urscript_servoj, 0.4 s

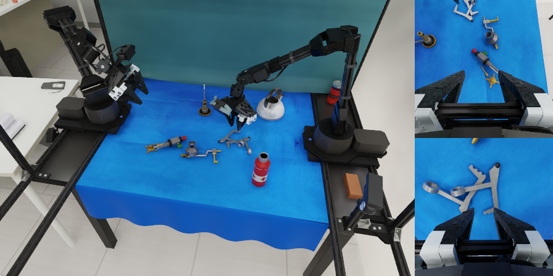R joints -2 9 23 6 54 -59, -5 -96 65, -10 5 -99, 59 81 -2, 33. L joints -44 -46 53 38 52 -58, -87 232 232, -1 -72 -70, -100 2 -1, 55. Camera -819 -128 792, 70 13 -70, 17 -99 -1
servoj([-0.0410, 0.1517, 0.3975, 0.1071, 0.9497, -1.0289]) # right
rq_move(105) # right
servoj([-0.7652, -0.7969, 0.9335, 0.6603, 0.9017, -1.0062]) # left
rq_move(3) # left

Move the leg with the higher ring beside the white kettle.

servoj([-0.1399, 0.2317, 0.2912, 0.2989, 1.0448, -1.3428]) # right
rq_move(109) # right
